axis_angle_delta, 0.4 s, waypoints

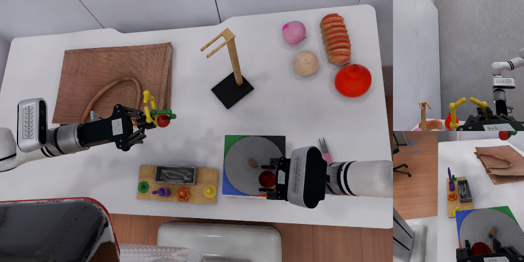R 212 -201 112, 6 67 -74, 100 -10 -1, 44. L 294 19 298, 20 -98 0, -98 -20 1, 7. Camera 134 -204 831, 25 23 -94, 5 -97 -22

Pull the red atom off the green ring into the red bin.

right position: 6.6 10.0 11.4; rotation: 0.98 -0.05 0.22 19.1; gripper: 4.5
left position: 0.0 0.0 0.0; gripper: 0.0
